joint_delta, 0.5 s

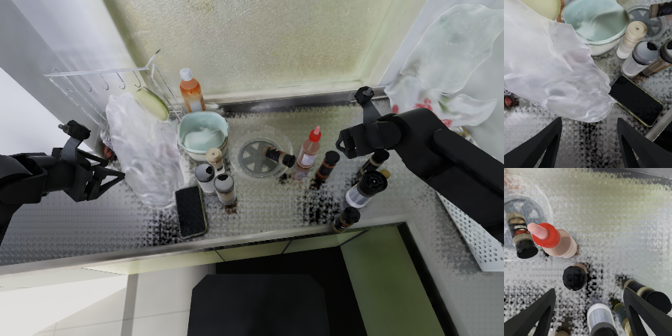R joints -24 41 43 -102 -45 -19 63, 557 -227 176, 46 16 -87, 34 -94 0, 70. L joints -9 -40 11 102 47 -35 -59, 461 341 201, 53 -37 -77, -57 -82 0, 55. Torso joints 0. Base. Camera 218 25 639, 49 0 -87, 0 -100 0

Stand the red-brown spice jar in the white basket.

R500471517516519494481501 L500500500500500500500501 B500500500
